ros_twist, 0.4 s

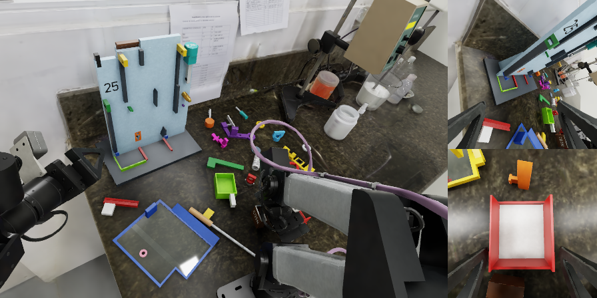R 126 -365 27, 1 -50 -87, -100 -2 0, 89. L 327 53 151, 73 -59 -34, -21 -67 72, 90. Camera -34 6 597, 54 -41 -74, -41 -89 20

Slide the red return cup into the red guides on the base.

right_twist: {linear: {x: 0.000, y: 0.000, z: 0.000}, angular: {x: 0.00, y: 0.00, z: 0.00}}
right_gripper: {position: 0.085}
left_twist: {linear: {x: 0.000, y: 0.000, z: 0.000}, angular: {x: 0.00, y: 0.00, z: 0.00}}
left_gripper: {position: 0.090}
